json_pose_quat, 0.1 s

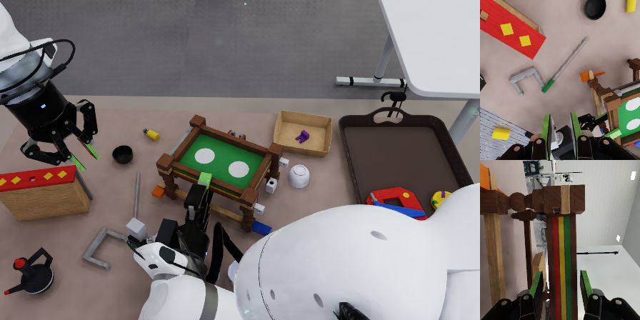R 446 30 116, 99 -17 1, -1 0 100, 52. L 427 245 223, -1 -23 -97, 77 -63 14, 28. Camera 12 -52 743, 63 2 -78, 3 -100 0
{"right": {"position": [0.446, 0.030, 0.116], "rotation": [0.543, 0.539, 0.451, 0.459], "gripper": 0.052}, "left": {"position": [0.427, 0.245, 0.223], "rotation": [0.104, 0.901, 0.419, -0.053], "gripper": 0.028}}

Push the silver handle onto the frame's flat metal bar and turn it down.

{"right": {"position": [0.445, 0.030, 0.116]}, "left": {"gripper": 0.030}}
